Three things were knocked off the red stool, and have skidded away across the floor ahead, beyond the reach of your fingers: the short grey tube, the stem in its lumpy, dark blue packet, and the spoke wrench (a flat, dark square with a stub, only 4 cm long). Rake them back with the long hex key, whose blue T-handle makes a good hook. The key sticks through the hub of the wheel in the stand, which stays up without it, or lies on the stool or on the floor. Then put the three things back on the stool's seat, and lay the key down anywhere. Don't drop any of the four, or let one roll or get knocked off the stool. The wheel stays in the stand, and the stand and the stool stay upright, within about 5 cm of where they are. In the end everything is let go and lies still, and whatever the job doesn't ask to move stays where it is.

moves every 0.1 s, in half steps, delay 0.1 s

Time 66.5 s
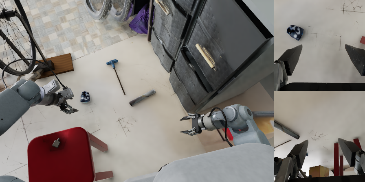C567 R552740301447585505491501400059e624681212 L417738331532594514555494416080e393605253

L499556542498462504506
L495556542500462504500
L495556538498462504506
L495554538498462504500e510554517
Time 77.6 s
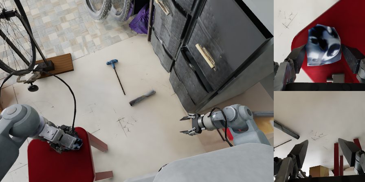C567 R552740301447585505491501400059e624681212 L431710276524596489462499407070e386608203

L500496504500500500506
L495496505
L495496505
L496498503
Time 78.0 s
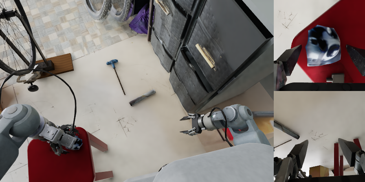C567 R552740301447585505491501400059e624681212 L432710276524596488462498407081e386606203

hold
hold
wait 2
L500466502
L498434502
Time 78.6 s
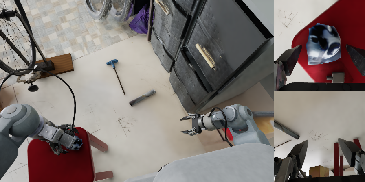C567 R552740301447585505491501400059e624681212 L431707276524596487462497407081e386606203

L497412522
L498404534
L485446555
L488494569
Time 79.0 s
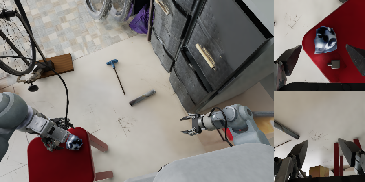C567 R552740301447585505491501400059e624681212 L431692281525596489462499407081e387603204

L488518563
L491514539
L508524533500492500500
L529536542500486498500e513474560
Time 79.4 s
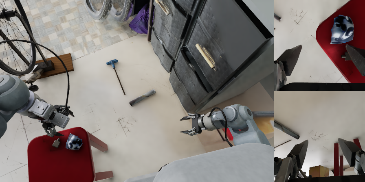C567 R552740301447585505491501400059e624681212 L430694294525596490465500406081e389586220

L535542543500486498500e514478570
L519528525500492500500
L524530519498492498496
L537540531500486496500
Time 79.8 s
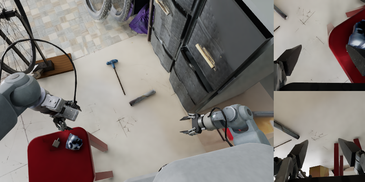C567 R552740301447585505491501400059e624681212 L436700300527596493472501404081e391584229

L543548531500486498500
L528532518498492498500
L528532520498492498500e502520534
L535542530500486496500e503528543
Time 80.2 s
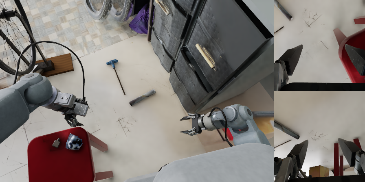C567 R552740301447585505491501400059e624681212 L443708306530595495480502402078e393585238

L545550532499484494500
L528534520498490496500
L526534519498492496495
L535544530499486494495
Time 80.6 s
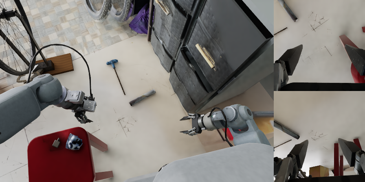C567 R552740301447585505491501400059e624681212 L450715312534594498489502401077e394589247

L541552531497486494500
L524536519498490496500e503532527
L524534521498490496500e501536522
L535544530499486494500
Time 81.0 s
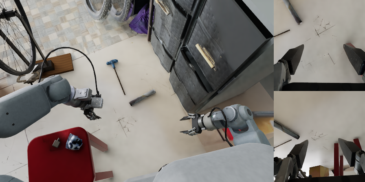C567 R552740301447585505491501400059e624681212 L457724318539592501500501400074e396596255

L540552533499486492500
L524536519498492496500
L524536521498492496495
L534544532499486492495
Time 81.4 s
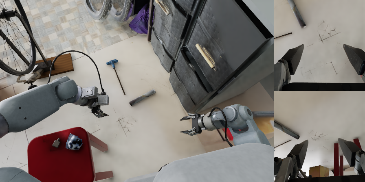C567 R552740301447585505491501400059e624681212 L464732324543590504508501400072e398603262

L539554531499486492500e511558528
L524538519499492494500e504544515
L528536521499490494500
L534544532501486492500
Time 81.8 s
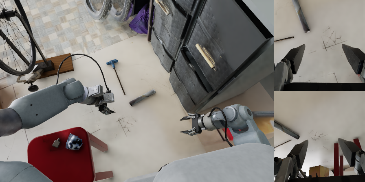C567 R552740301447585505491501400059e624681212 L470739329547588507515499401069e400611266

L539554531499486492500
L522538519498492496500
L524536521501492494495
L534544532501488492495e516556514
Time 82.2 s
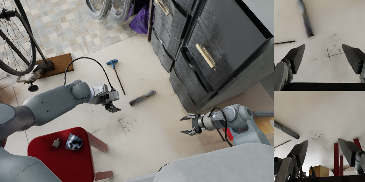C567 R552740301447585505491501400059e624681212 L476748335551586511524499403069e404619271

L539556529501488492500
L526536521501490494500
L524536521501490494500
L534544532503488494500
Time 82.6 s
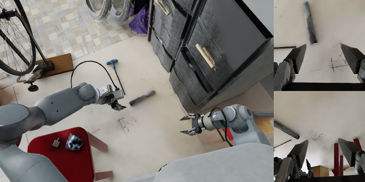C567 R552740301447585505491501400059e624681212 L482756340554583516531498405065e407629274

L541556529501488494500
L526538519500492496500
L521536523502492496494e520546502
L531540530503490494494e526554501
